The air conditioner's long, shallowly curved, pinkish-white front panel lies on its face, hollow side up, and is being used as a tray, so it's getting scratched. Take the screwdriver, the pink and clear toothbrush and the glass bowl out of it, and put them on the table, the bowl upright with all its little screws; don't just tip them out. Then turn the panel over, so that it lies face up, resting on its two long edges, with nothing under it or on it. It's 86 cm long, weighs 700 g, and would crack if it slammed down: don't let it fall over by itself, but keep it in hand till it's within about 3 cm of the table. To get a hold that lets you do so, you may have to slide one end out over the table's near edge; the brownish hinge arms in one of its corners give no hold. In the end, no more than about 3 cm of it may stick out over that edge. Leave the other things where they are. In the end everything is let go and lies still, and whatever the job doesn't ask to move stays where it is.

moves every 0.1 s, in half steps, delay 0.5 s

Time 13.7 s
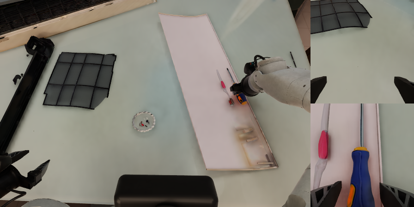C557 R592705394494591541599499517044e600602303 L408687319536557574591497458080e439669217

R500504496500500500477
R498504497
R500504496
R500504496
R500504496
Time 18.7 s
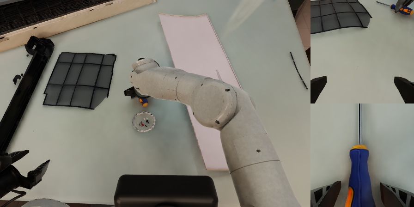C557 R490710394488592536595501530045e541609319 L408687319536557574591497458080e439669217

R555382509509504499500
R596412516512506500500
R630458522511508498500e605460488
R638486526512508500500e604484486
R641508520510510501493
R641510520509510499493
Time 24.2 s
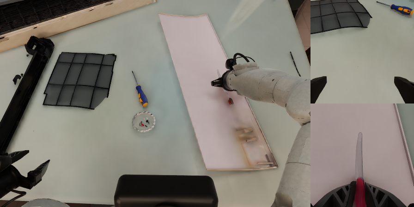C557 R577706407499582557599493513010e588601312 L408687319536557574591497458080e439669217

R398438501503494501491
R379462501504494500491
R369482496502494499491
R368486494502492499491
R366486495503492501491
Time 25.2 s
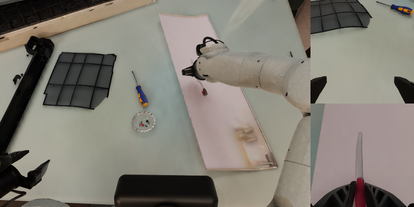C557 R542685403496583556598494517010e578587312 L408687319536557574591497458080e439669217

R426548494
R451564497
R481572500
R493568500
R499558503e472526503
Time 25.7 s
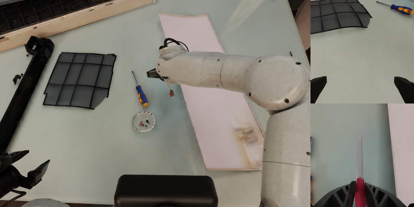C557 R511685401493583556597493521010e562591317 L408687319536557574591497458080e439669217

R499550503e469518500
R498528504
R498518504
R500512504
R501512506e480500498
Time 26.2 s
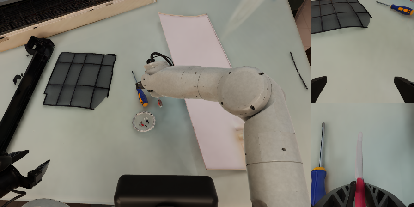C557 R503701400493583555597493522010e553602320 L408687319536557574591497458080e439669217

R501504506503498501517e479492496
R501496502502498499517
R501496502502500499513
R501488509
R501490509
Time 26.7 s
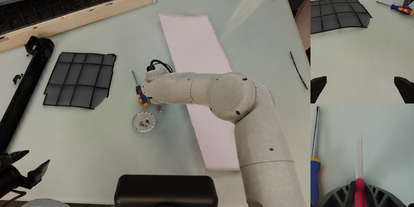C557 R502708400493583555597494522010e548605320 L408687319536557574591497458080e439669217

R501490509
R501492506
R500496504
hold
hold
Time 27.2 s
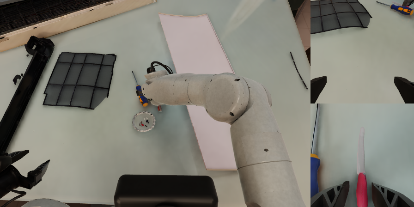C557 R502710399492583555597494523026e546605320 L408687319536557574591497458080e439669217

hold
hold
R501478495
R502456487
R506422480
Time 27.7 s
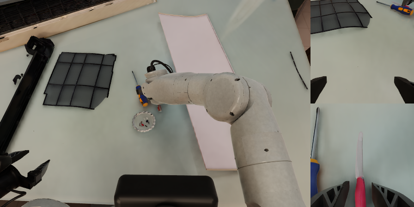C557 R502709400493582556597493523026e547603319 L408687319536557574591497458080e439669217

R511402475502500499500
R524408455504502488500
R537426433507502477500
R542458411508500467507e516446481
R548476405510500463507e508466486
R551496394506502464508
R552496396507502461500
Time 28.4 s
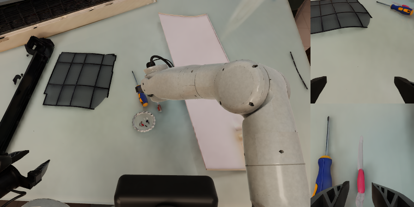C557 R504695394495583556597491523026e550591317 L408687319536557574591497458080e439669217

R547494397508500460506
R549496395507498458500e464506498
R549498395507498458506e462518502
R547506389505500462505
R542526416503498470500
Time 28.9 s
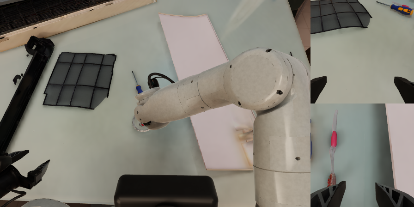C557 R516687371521576562590460518035e550580313 L408687319536557574591497458080e439669217

R540544446501498478500
R525532471498500489500
R503516486
R498502497
hold
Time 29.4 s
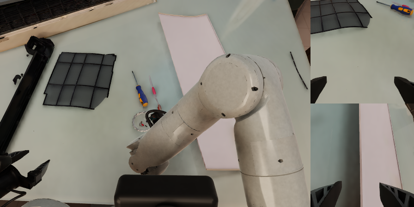C557 R530686346546558567571430511044e539581312 L408687319536557574591497458080e439669217

hold
hold
hold
R512510500
R524518502
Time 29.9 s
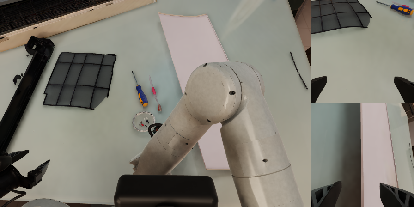C557 R534690341550555567566426512044e534585312 L408687319536557574591497458080e439669217

R540528504
R550536505500498500500
R546534503
R538528500
R530524503
R527520502
R514512501500502500460e493506500
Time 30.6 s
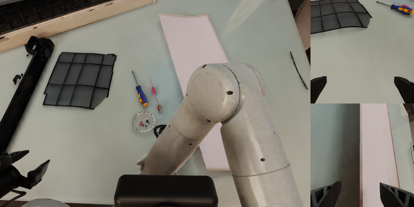C557 R539694342549555568566426512044e534587313 L408687319536557574591497458080e439669217

R504504500500502500460e492500498
R497500502500498500470
R494504501499498503479
R494506501499498503479
R492506502499498503479
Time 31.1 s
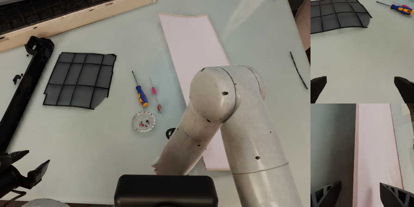C557 R548701342550555567565425512037e536591315 L408687319536557574591497458080e439669217

R494506501
R494504501
R493504500
R493504500
R493504500
R493504500
R494504501
R494504501
R497484502496498509490
R501462502496498516490
R510432505497500523490
R517416508497500525490
R521404515497502530490
R520398521498506532490
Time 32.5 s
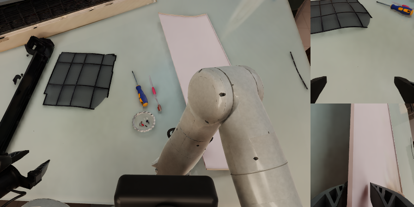C557 R549700343550554567565425512022e537589314 L408687319536557574591497458080e439669217

R517398525499508533490
R514398527500510535482
R509408527500510538483
R507416526501512539485e624484396
R506426525501512539486e614506410
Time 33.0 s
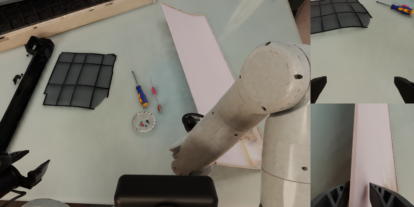C557 R552684342537568563579441517020e556568305 L408687319536557574591497458080e439669217

R506434525502514541486
R507440526503516540490
R507444524504516537490
R509450523504514537490
R508454521502514538490e572554449
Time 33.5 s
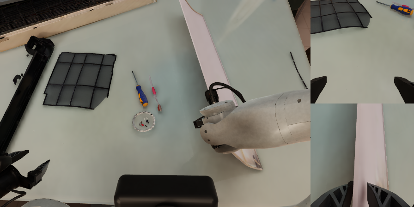C557 R554665346518580557594468515015e585555282 L408687319536557574591497458080e439669217

R509460518503514540490e570564453
R509466518505516539490
R511472514505514539490
R514476512505514539490e557584456
R515482510505514539490
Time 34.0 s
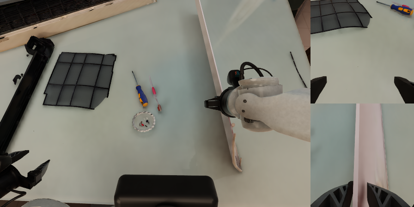C557 R555654349497584554600501504015e604562266 L408687319536557574591497458080e439669217

R514486508503512540490
R518490506503510540490
R518490506506508541490
R519486507509506541490e498502450
R531486505508506537490
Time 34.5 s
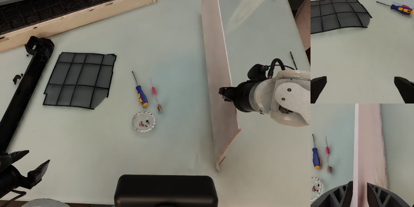C557 R557650351476579556594533493015e618578255 L408687319536557574591497458080e439669217

R549502500506506534490
R553516496506506534490
R562534490503504528490
R569548486502500522490
R572556487503500520490
